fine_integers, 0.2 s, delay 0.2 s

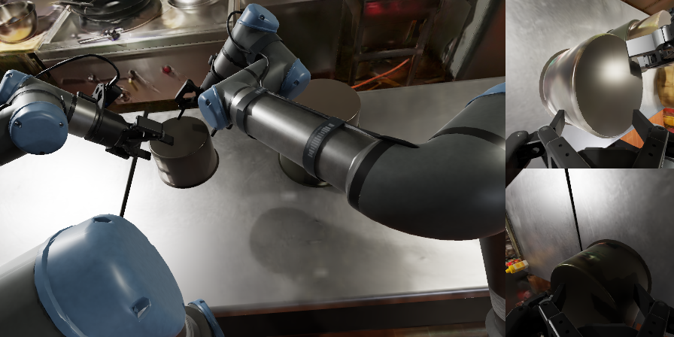R 557 238 272, -16 60 -78, -6 -80 -60, 88. L 476 304 277, 24 -58 -78, -3 -81 59, 88. Camera -18 -7 827, 61 12 -78, 7 -99 -10
55743,23774,27172,-24825,9,2275,8760,47558,30413,27670,24943,628,3087,8760

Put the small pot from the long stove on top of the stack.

55597,23707,28108,-24700,-90,2284,8756,47918,29689,28159,24856,585,3166,8760
